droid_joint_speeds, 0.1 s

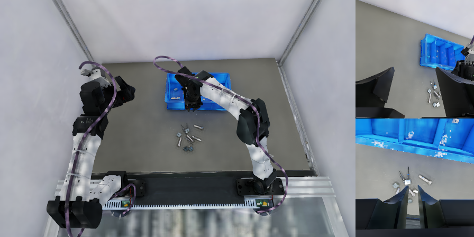R joints 40 122 112 -64 9 33, 351 -14 123, 30 8 -95, 12 -99 -4, 17. L joints -2 56 59 -25 7 -23, 332 267 300, 92 -14 -37, 2 -92 39, 84. Camera -149 21 952, 47 3 -88, -1 -100 -4

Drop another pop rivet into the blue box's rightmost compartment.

[0.13, 0.08, -0.09, 0.09, 0.01, 0.12, 0.79, 0.00, 0.00, 0.00, 0.00, 0.00, 0.00, 0.00]
